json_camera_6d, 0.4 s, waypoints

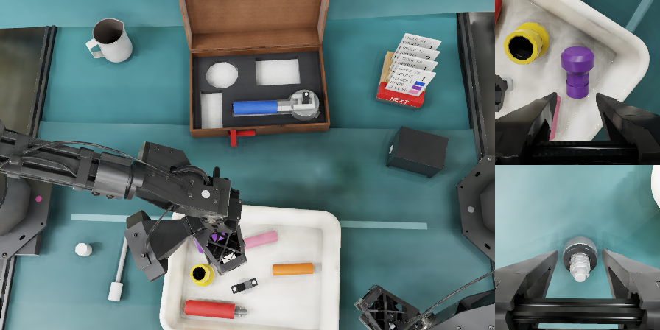R 230 269 710, 1 31 95, -68 -70 23, 46. L -57 113 723, -8 34 94, -43 -86 27, 39. Camera 792, -2 -30 -95
{"right": {"position": [0.230, 0.269, 0.710], "rotation": [-0.735, 0.647, -0.201, -0.678, -0.697, 0.234], "gripper": 0.046}, "left": {"position": [-0.057, 0.113, 0.723], "rotation": [-0.900, 0.381, -0.212, -0.429, -0.861, 0.274], "gripper": 0.039}}

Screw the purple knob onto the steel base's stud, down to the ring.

{"right": {"position": [0.218, 0.265, 0.670], "rotation": [-0.734, 0.621, -0.274, -0.677, -0.700, 0.228], "gripper": 0.047}, "left": {"position": [-0.057, 0.113, 0.723], "rotation": [-0.900, 0.381, -0.212, -0.429, -0.861, 0.274], "gripper": 0.038}}
